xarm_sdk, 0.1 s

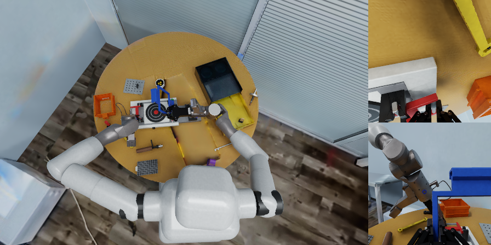R 436 145 176, -6 99 10, 100 6 2, 10. L 476 347 44, 48 20 -85, -7 98 20, 7. Camera 38 52 1227, 31 -1 -95, -2 -100 0
right.set_servo_cartesian([436.3, 144.9, 176.3, 10.5, -84.4, -97.1])
right.set_gripper_position(117)
left.set_servo_cartesian([476.0, 346.5, 43.5, 167.1, 29.0, 177.7])
left.set_gripper_position(90)

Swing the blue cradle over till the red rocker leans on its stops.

right.set_servo_cartesian([436.4, 144.9, 176.1, 10.4, -84.4, -97.1])
right.set_gripper_position(0)
left.set_servo_cartesian([477.0, 344.6, 50.2, 159.7, 28.3, 174.1])
left.set_gripper_position(0)
